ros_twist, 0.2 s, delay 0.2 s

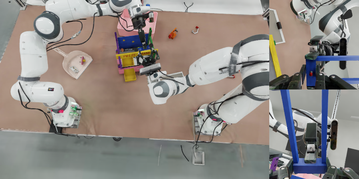R 321 -29 344, 92 31 24, 24 -93 26, 61. L 324 -28 347, -82 -31 -49, -54 10 84, 20. Camera -207 10 1090, 32 1 -95, 5 -100 1

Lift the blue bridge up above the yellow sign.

right_twist: {linear: {x: 0.000, y: -0.005, z: 0.000}, angular: {x: 0.00, y: 0.00, z: 0.00}}
right_gripper: {position: 0.075}
left_twist: {linear: {x: 0.004, y: 0.004, z: -0.007}, angular: {x: 0.03, y: 0.00, z: 0.00}}
left_gripper: {position: 0.000}
